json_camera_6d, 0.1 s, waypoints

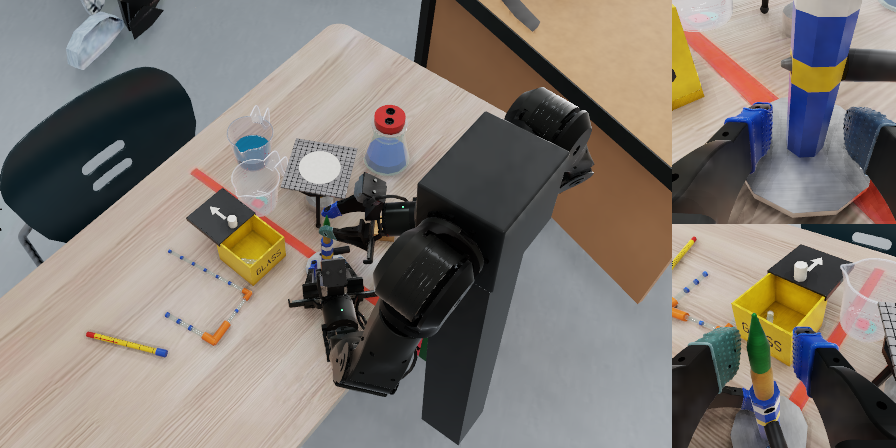R -15 -3 1269, -95 7 31, 12 -83 55, 31. L -15 76 1374, -14 -67 73, 99 -12 8, 41. Camera 1206, 1 -56 -83
{"right": {"position": [-0.015, -0.003, 1.269], "rotation": [-0.296, -0.560, -0.774, 0.116, -0.825, 0.553], "gripper": 0.031}, "left": {"position": [-0.015, 0.076, 1.374], "rotation": [-0.031, -0.734, -0.679, 0.989, -0.120, 0.084], "gripper": 0.041}}

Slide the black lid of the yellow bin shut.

{"right": {"position": [0.015, -0.017, 1.266], "rotation": [-0.307, -0.558, -0.771, 0.104, -0.825, 0.555], "gripper": 0.032}, "left": {"position": [-0.013, 0.081, 1.375], "rotation": [-0.026, -0.738, -0.675, 0.990, -0.114, 0.087], "gripper": 0.042}}
